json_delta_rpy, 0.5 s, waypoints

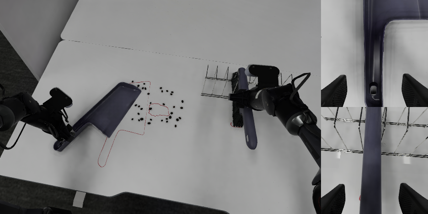R 465 -204 143, 51 4 -86, 9 -100 0, 61. L 282 366 77, 20 -10 -97, -48 -88 -1, 61. Camera 13 -5 822, 48 9 -87, 19 -98 0

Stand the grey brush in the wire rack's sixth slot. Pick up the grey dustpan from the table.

{"right": {"position": {"x": 4.5, "y": 0.4, "z": 3.1}, "rotation": {"roll": 0.0, "pitch": -0.9, "yaw": 0.1}}, "left": {"position": {"x": -0.1, "y": 0.0, "z": 0.1}, "grip": 0.60}}
